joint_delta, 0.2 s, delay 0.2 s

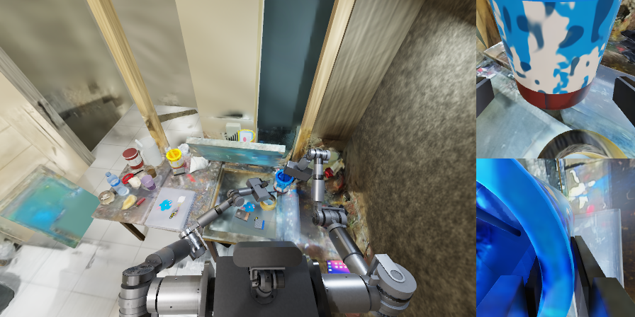R joints 160 -93 -80 -52 -3 113 18, 639 -264 194, 15 13 -98, -34 -92 -18, 14. L joints -123 -103 144 -67 -39 30 21, 620 -141 150, 39 -84 -38, -91 -42 0, 78. Camera -93 53 1243, 66 2 -75, -1 -100 -3

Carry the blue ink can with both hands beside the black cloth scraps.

R501500500501501500501486 L462445509611460453534501
